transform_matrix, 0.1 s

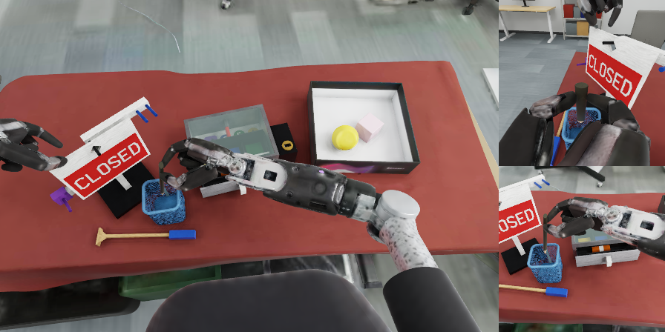R 402 117 212, -4 95 -31, 100 4 1, 12, tips 19 19 140, 20 58 143, 4 36 88, -12 31 84, -31 31 83. L 438 285 266, 14 -64 -75, 92 37 -14, 29, tips 14 18 140, 13 71 146, 15 37 84, 30 31 80, 47 27 75. Camera 98 -6 766, 46 -7 -89, -16 -99 -1
right matrix: -0.023 0.999 -0.035 0.402 0.305 0.040 0.952 0.117 0.952 0.011 -0.306 0.212; gripper: 0.012; thumb: 0.019 0.019 0.140; index: 0.020 0.058 0.143; middle: 0.004 0.036 0.088; ring: -0.012 0.031 0.084; little: -0.031 0.031 0.083
left matrix: -0.365 0.920 0.145 0.438 0.671 0.368 -0.643 0.285 -0.645 -0.138 -0.752 0.266; gripper: 0.029; thumb: 0.014 0.018 0.140; index: 0.013 0.071 0.146; middle: 0.015 0.037 0.084; ring: 0.030 0.031 0.080; little: 0.047 0.027 0.075

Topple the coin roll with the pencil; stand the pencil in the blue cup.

right matrix: -0.017 1.000 -0.002 0.405 0.320 0.008 0.947 0.118 0.947 0.015 -0.320 0.147; gripper: 0.000; thumb: 0.019 0.019 0.141
left matrix: -0.365 0.920 0.145 0.438 0.671 0.368 -0.643 0.285 -0.645 -0.137 -0.752 0.266; gripper: 0.035; index: 0.013 0.070 0.146
